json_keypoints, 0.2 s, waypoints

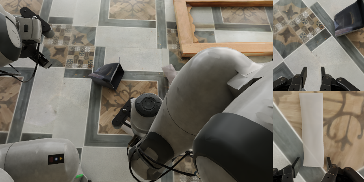R 200 -13 11, 0 0 -100, 91 -42 0, 58. L 350 370 202, 18 -10 -98, -50 -87 0, 33. Camera 3 -2 862, 41 5 -91, 18 -98 3
{"right": {"points": [200.0, -13.8, 130.7, 165.0, 3.3, 10.7, 235.8, -29.7, 10.8]}, "left": {"points": [328.1, 382.2, 319.0, 336.9, 346.8, 201.6, 363.0, 392.6, 201.6]}}

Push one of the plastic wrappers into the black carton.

{"right": {"points": [200.3, -9.9, 125.7, 164.5, 6.7, 5.8, 235.8, -26.5, 5.7]}, "left": {"points": [328.1, 382.2, 318.9, 337.1, 347.2, 201.6, 362.9, 392.2, 201.6]}}
